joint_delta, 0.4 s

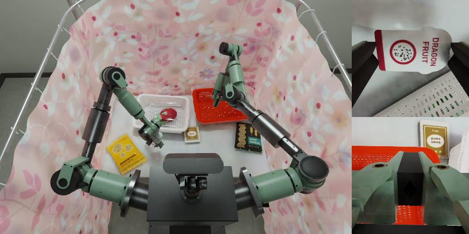R joints -6 107 -29 33 -33 -121 5, 530 -177 220, -41 26 -88, -2 96 29, 0. L joints -31 90 -148 122 83 53 87, 349 207 76, 13 18 -98, 55 80 22, 63. Camera -183 29 1303, 50 2 -87, 0 -100 -3

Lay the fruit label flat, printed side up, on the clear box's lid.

L442495495418329514488496
